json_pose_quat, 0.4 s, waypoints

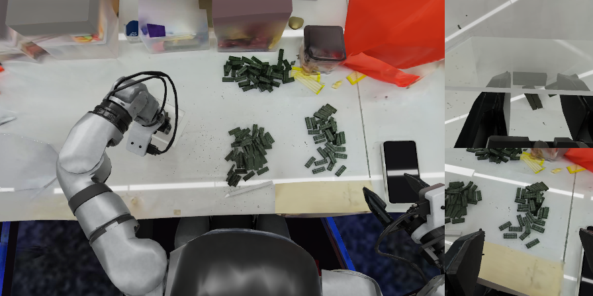R 168 -273 200, 73 34 -59, 40 -92 -3, 80. L 282 216 23, -1 1 -100, 32 95 1, 39. Camera 126 36 711, 17 2 -99, 9 -100 0
{"right": {"position": [0.168, -0.273, 0.200], "rotation": [0.106, -0.876, -0.173, -0.438], "gripper": 0.080}, "left": {"position": [0.282, 0.216, 0.023], "rotation": [0.003, -0.164, -0.986, -0.004], "gripper": 0.039}}

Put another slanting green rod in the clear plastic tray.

{"right": {"rotation": [0.105, -0.876, -0.174, -0.438]}, "left": {"position": [0.280, 0.205, 0.102], "rotation": [0.011, -0.137, -0.990, -0.005]}}
